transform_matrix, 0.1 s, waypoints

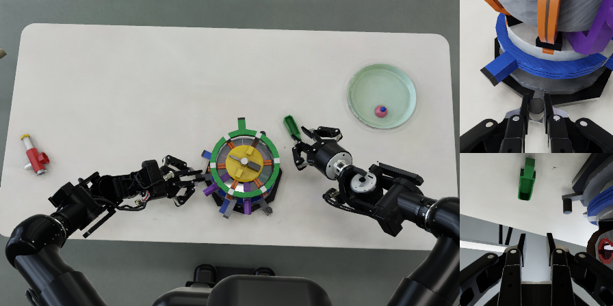R 459 -130 128, 59 46 -67, -65 76 -6, 28. L 356 123 45, 29 -76 -59, -93 -35 0, 18. Camera 140 29 1358, 21 1 -98, 5 -100 0
right matrix: -0.479 -0.651 0.589 0.459 -0.467 0.757 0.457 -0.130 -0.743 -0.055 -0.667 0.128; gripper: 0.028
left matrix: 0.209 -0.935 0.287 0.356 -0.551 -0.355 -0.755 0.123 0.808 0.000 -0.589 0.045; gripper: 0.018

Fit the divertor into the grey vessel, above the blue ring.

right matrix: -0.615 -0.540 0.574 0.446 -0.400 0.841 0.364 -0.151 -0.680 -0.005 -0.734 0.088; gripper: 0.029
left matrix: 0.210 -0.934 0.289 0.356 -0.551 -0.357 -0.754 0.123 0.808 -0.001 -0.590 0.045
